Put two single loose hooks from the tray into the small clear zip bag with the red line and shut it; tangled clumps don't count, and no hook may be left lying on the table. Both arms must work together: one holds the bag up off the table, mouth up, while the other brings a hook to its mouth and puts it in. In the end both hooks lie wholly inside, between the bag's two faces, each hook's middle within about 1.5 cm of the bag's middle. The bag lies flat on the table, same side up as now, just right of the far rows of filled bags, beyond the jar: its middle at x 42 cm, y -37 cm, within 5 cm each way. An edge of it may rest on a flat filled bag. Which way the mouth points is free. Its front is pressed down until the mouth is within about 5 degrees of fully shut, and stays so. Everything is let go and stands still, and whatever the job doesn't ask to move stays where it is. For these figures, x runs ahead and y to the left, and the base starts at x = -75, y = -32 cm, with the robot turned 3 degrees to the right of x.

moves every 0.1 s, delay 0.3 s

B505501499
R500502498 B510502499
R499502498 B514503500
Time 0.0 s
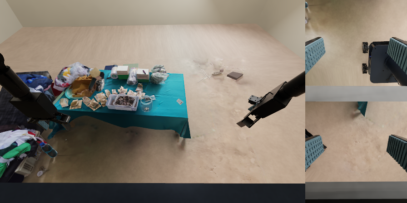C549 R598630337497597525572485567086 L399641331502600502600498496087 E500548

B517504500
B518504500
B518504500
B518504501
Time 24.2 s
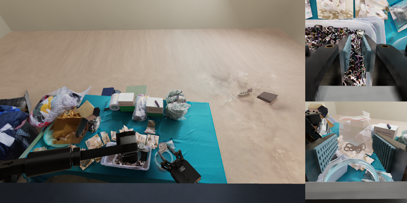C549 R516684329446521582584500555052 L489710336508590544598501481016 E500548

L502502499 B500499518
L503507498499500499495 B500499519
L503505498499500499495 B500499520
L501502500500500499495 B500499515
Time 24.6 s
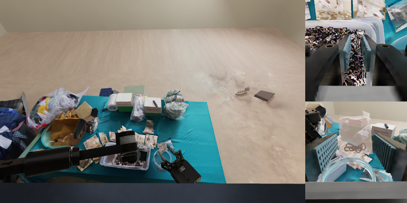C549 R516684329446521582584500555052 L488709336507590544598501481016 E500548

L500510499499499499495 B500499509
L500502499500500500495
L499502499499499500495
L497501499
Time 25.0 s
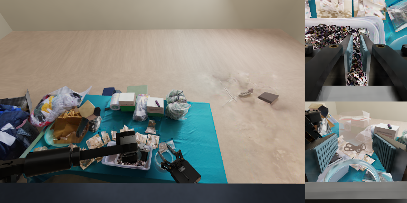C549 R515684329446521582583500555052 L490709336509589544598499480010 E500548

L499499499
hold
hold
hold
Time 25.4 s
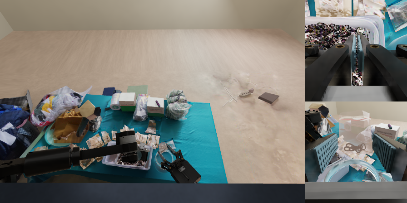C549 R516684329446521582583500555052 L490709336510590543598499481003 E500548

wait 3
L499497500500500500524
L500493500500500500524
L499487500501500500519
L498483499501500500505
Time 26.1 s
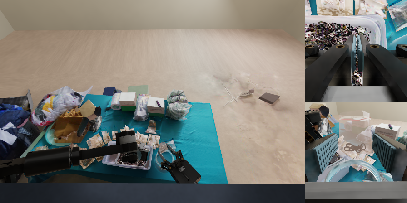C549 R516684329446521582583500555052 L490709335509590543598499481003 E500548

L498487499
L498490500
L499495500
hold
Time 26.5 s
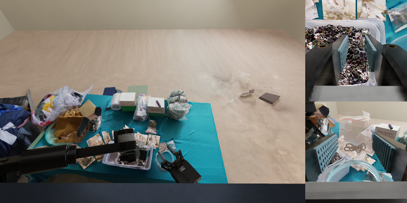C549 R516684329446521582583500555052 L488704335509590543598500481025 E500548

hold
hold
L503502501500502500493
L505505502499504500493
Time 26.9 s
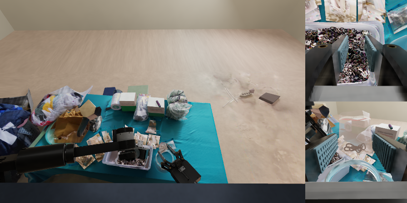C549 R516684329446521582583500555052 L488702335509590543598500481025 E500548

L508509503499505500494
L510511505500506500500
L506510503500503500500
L502509500
L501505499
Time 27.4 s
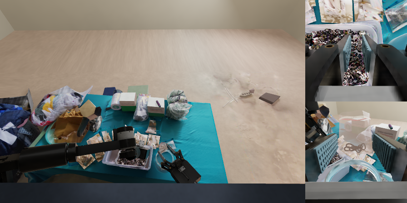C549 R516684329446521582583500555052 L490704336511590542597500475017 E500548

hold
hold
hold
L500502501
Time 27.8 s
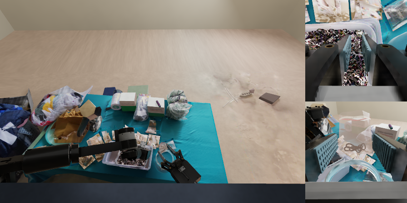C549 R516684329446521582583500555052 L491707336511590542597500474017 E500548

L500503501
L500504500
L501504500
L500502501
hold
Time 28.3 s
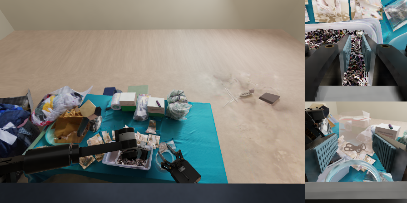C549 R516684329446521582583500555052 L491708337511590542597500474017 E500548

hold
hold
L500502500
L500503500
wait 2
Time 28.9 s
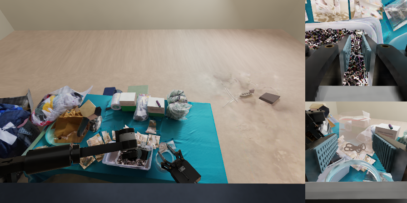C549 R516684329446521582583500555052 L491709337511590542597500474017 E500548

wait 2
L500500500500501500495
L500500500500501500495
L500500500500500500495
L500500500500500500495
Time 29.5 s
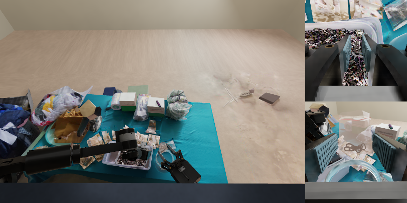C549 R516684329446521582583500555052 L491709337512590542596500474016 E500548

L500501500500500500495
L500501500500500500495
L500500500500500500495
L500500500500500500495
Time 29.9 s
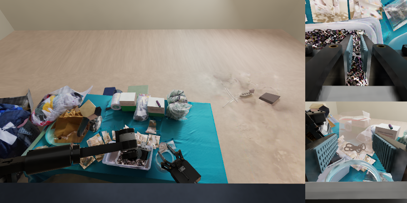C549 R516684329446521582583500555052 L492709337512590542596500473011 E500548

L500500499500500500495
L500500500500500500507
hold
hold
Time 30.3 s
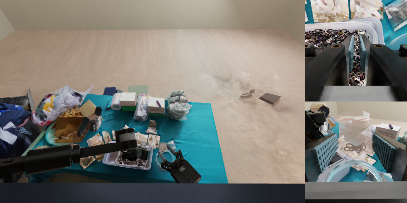C549 R516684329446521582583500555052 L491709337512590542596500473008 E500548

hold
hold
L500499500500496499500
L499497500499492497500
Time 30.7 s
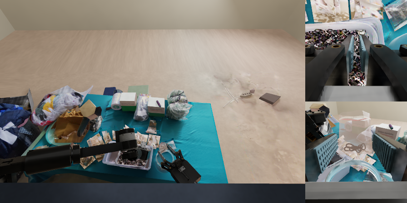C549 R516684329446521582583500555052 L491709337512590542596500473008 E500548

L498494500497484494500
L498491500497476491500
L497488501497474490500
L497487501497474490500
L497488501497474491500
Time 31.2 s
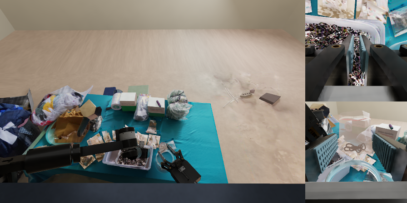C549 R516684329446521582583500555052 L490708337510591541599492494008 E500548

L498488500497474491500
L498487499498474491500
L498488499498474491500
L498488500499474491500
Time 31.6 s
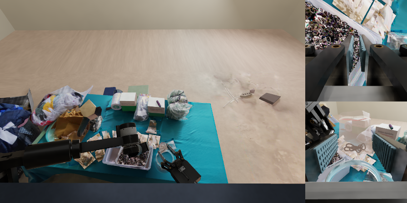C549 R516684329446521582583500555052 L489703337507591540591478535008 E500548

L498488500499474491500
L498488499499474491500
L498488499499474492500
L499488499499474492500
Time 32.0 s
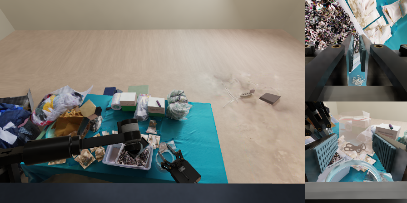C549 R516684329446521582583500555052 L488697337503592540565468569008 E500548

L500488499499473491500
L500488499500474491500
L500487499500474492500
L499488499500474492500
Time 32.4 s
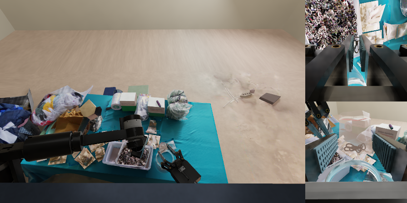C549 R516684329446521582583500555052 L488692336500592539526463589008 E500548

R498500500 L500488499501474492500
R496501500 L501488499501473492500
R496501500 L502487499501473492500
R494500500 L501488500501474492500
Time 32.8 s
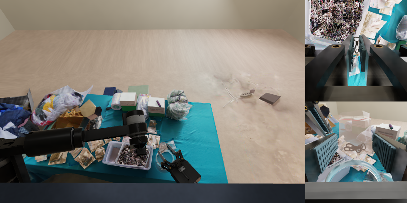C549 R516684329446521582583500555052 L488687335497593538487462592008 E500548

R492500500499501501500 L501488500502474492500
R490500500 L502488500502474492500
R488500500500501501500 L503488500502474492500
R487500501499501502500 L503487501502473492500
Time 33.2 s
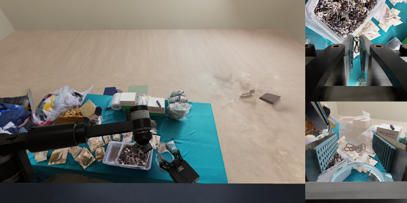C549 R513683330446520582584500555052 L488681334492593536441466574008 E500548

R485500500 L503487501502473492500
R485500500499502501500 L503488501503473493500
R485500500 L504488501503474493500
R485500500499501502500 L505487501503474493500
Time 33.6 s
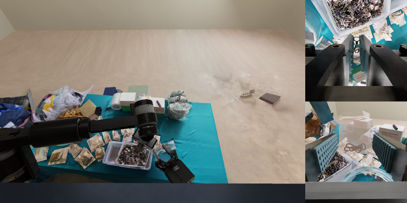C549 R509683330447520582584502554052 L489677334490593535415473546008 E500548

R487500500 L505487502504473493500
R489500500500501501500 L509490501504474493500
R491500500 L511492499504474493500
R493500500499501501500 L512497497504474493500
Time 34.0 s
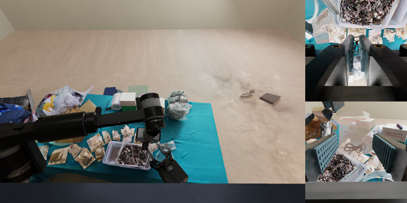C549 R503683330448520583585504552052 L490671335485593534402483505008 E500548

R494500500 L513502497504474493500
R496500500 L509503498503481495500
R498500500 L505502498502490497500
L502501499501495499500
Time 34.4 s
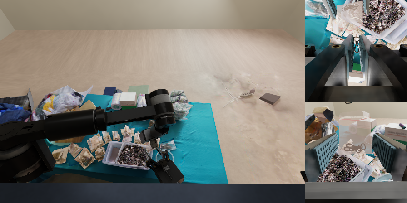C549 R498683330449520584586506551052 L495668335482593533409497458008 E500548

hold
hold
hold
hold
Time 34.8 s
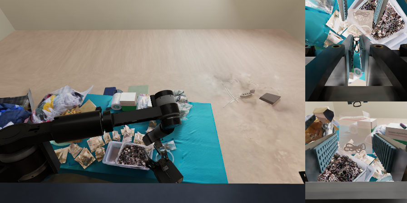C549 R498683330449520584586507551052 L497669334480593532417501445008 E500548

L498504501501499500500
L497507501503498500500
L498509500502498500500
L499510498501498500500
L501508497
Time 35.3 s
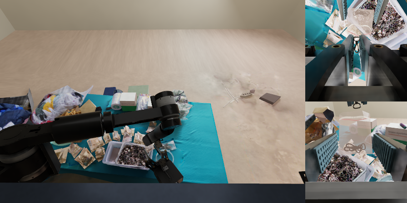C549 R498683330449520584586506551052 L497670334480592533417502444008 E500548

L502507497
L501504498
hold
hold
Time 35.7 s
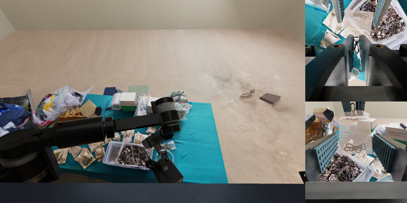C549 R498683330449520584586506550052 L496673334478592534419502442008 E500548

hold
L503501499499501499500
L505502499498502498500
L503502500
hold
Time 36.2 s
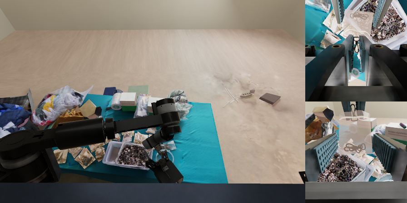C549 R498683330449521584586506551052 L496674334479592534419503442008 E500548

hold
hold
L500500500500500500514
L500500500500500500506
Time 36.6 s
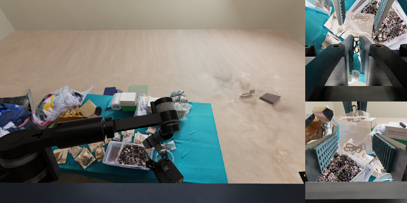C549 R498684330450521584586506550052 L497675333480592533418503443008 E500548

L500500499500500500505
L500500500500500500505
L500500500500500500505
L500500500500500500505
L500500500500500500505
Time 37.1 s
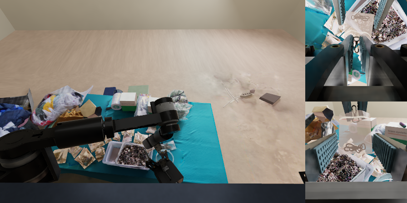C549 R498684330450521584586506550052 L497675333480592533418503443009 E500548

L500500500500500500505
L500500500500500500505
L500500500500500500508
L500501500500500500508
L500501500500500500508
L500500500500500500508
L500500500500500500508
L500500500500500500508
L500501500500500500508
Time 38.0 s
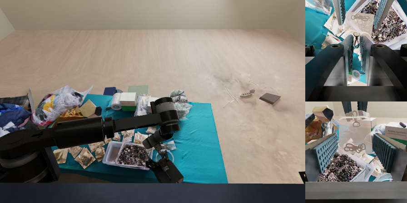C549 R498684330450521584586506550052 L497675333480592533418503443009 E500548

L500500500500500500508
L500500500500500500508
L500500500500500500508
L498495502500500500510
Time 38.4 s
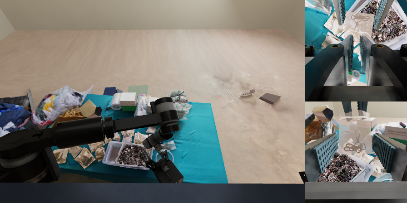C549 R498684330450521584586506550052 L497675333480592533418503443010 E500548

L496490505500500500510
L493488505499507503509
L491486504497514506505
R504501500 L492492499495523509500
R509501500500499499500 L494500494494530512500
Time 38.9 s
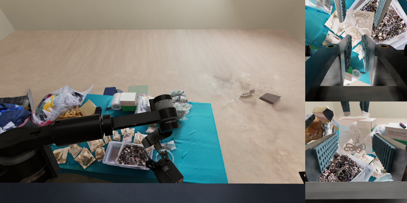C549 R498683330450520584586506550052 L496672334481593533417502445016 E500548

R520500500501498498500 L494504492493531512500
R529500500502498498500 L494504491493531512500
R533502499502498497500 L494506492493531512500
R533502499502497496500 L495507492492532512500
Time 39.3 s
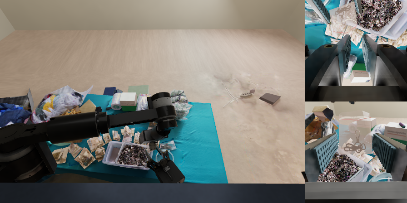C549 R501683330449521583586505551052 L494670333480592533403485482018 E500548

R524501500502498497500 L495508493492531513500
R516501501 L495510493493531513500
R506500500 L496511492492531512500
L496512493492531512500
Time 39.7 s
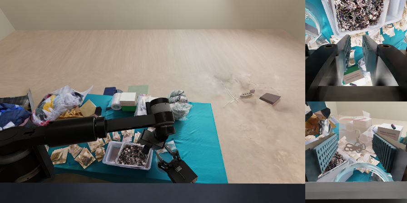C549 R513684329447521582584500554052 L491672330479592533411468533018 E500548

L496513494492531512500
L496514494492531512500
L496516494492531512500
L496517495491531512500
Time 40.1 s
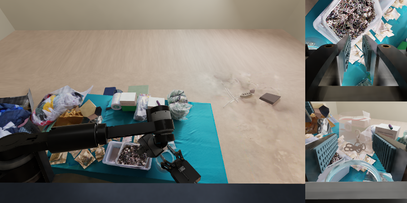C549 R516684329447521582584499555052 L490676327477592533441460570018 E500548

L497518495491531512500
L497519495491531512500
L497520495491531512500
L497521496491531512500
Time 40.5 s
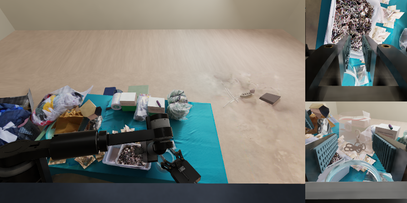C549 R516684329447521582584499555052 L488684324475591532497466594018 E500548

L498523495491531512500
L498524496491530512500
L499524497493525509500
L499524498494519507500
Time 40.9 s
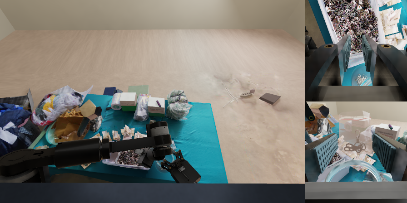C549 R516684329447520582584499555052 L487693323474591532549484586018 E500548

L499520498497510504500
L500514499
L500507500
hold
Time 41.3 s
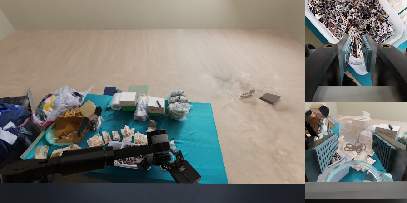C549 R516684329447520582584499555052 L486703322473591532576500565018 E500548

hold
hold
L500504500
L500507500
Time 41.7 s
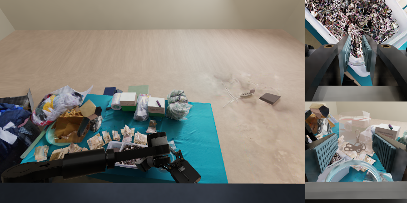C549 R516684329447520582584500555052 L486705321473591532577500564018 E500548

L500507500
L500507501
L501505500
hold
hold
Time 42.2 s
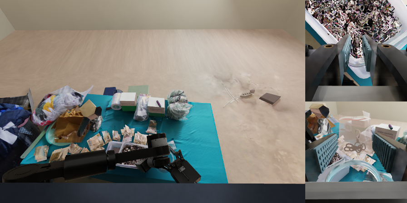C549 R516684329447520582584500555052 L486708322473591532576500565018 E500548

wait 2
L500501501
L500502501
L500503500
L500503500
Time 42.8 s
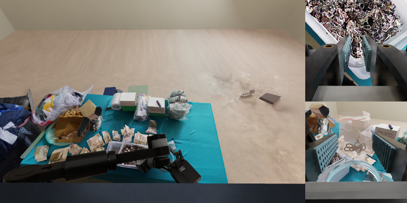C549 R516684329447520582584499555052 L486709322473591532576500565018 E500548

hold
hold
hold
hold
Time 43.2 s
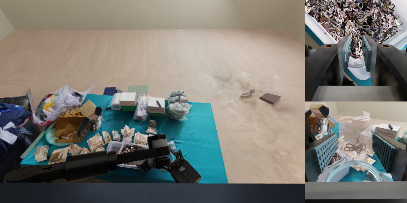C549 R516684329447520582584500555052 L487709322473591533577499564018 E500548

L500501500500500500495
L500501500500500500495
L500501500500500500495
L499500500499500500495
L499500500499500500495
L500501500500500500495
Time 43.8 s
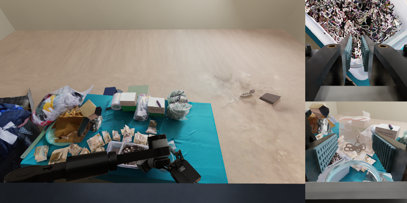C549 R516684329447520582584500555052 L487709322474591533577499564013 E500548

L500501500500500500495
L500501500500500500495
L500500500500500500495
L500500500500500500507
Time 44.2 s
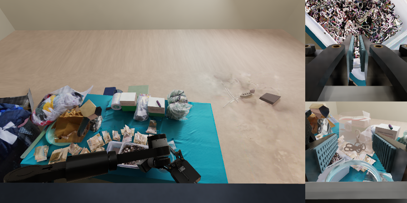C549 R516684329447520582584500555052 L487709322473591532577500564008 E500548

hold
hold
hold
L500498500
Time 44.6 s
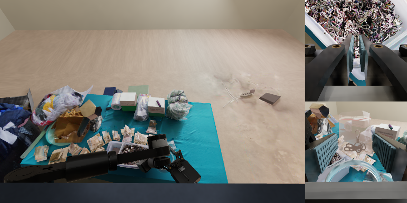C549 R516684329447520582584499555052 L487709322473591533577500564008 E500548

L500495500
L499494500
L499494500
L500496500
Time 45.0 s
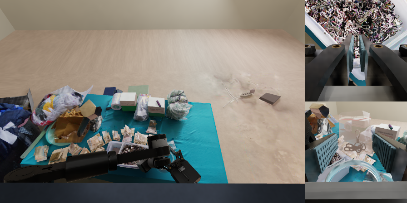C549 R516684329447520582584499555052 L487709322473591532577500564008 E500548

hold
hold
hold
L499498500501495499500
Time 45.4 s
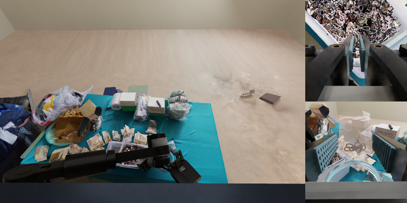C549 R516684329447520582584499555052 L486707322473591532577500564008 E500548

L499496500502491497500
L499490499506481493500
L498485498509472489500
L498483499508472489500
L497482499508471489500
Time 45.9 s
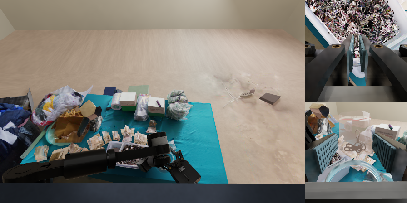C549 R516684329447520582584499555052 L486706322473591532568494573008 E500548

L498481499509471489500
L498481500509471490500
L499481500508471489500
L500482501508472489500
